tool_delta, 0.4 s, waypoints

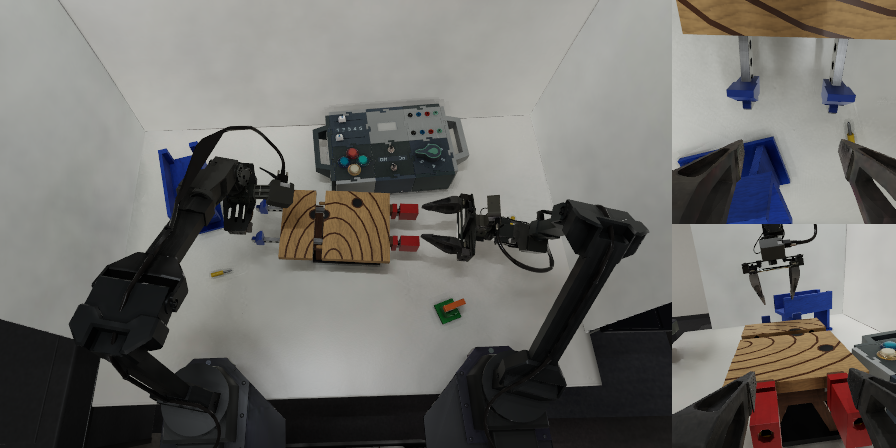R 195 857 370, -99 -7 13, 12 6 99, 66. L -204 855 392, -2 100 7, -6 7 -100, 67. Camera 1017, -1 92 39, 100 1 0

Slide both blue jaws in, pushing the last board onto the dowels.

R459508486506494497501 L500499510495502500501
